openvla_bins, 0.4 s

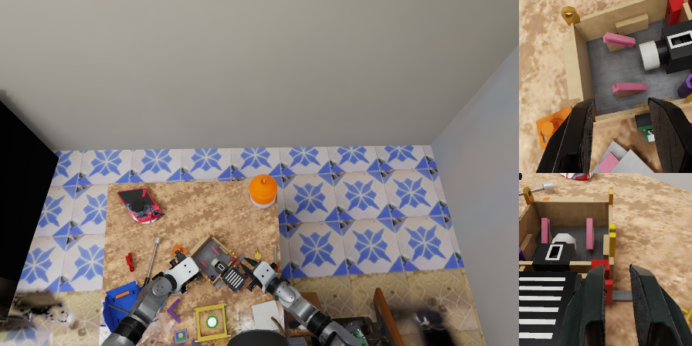R -45 269 1069, -74 -46 49, 65 -68 35, 14. L -191 272 1045, 41 -18 89, 61 78 -13, 32. Camera 1146, 2 -44 -90

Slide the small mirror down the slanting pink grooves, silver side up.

128 128 128 128 128 128 40 109 137 130 88 97 41 99
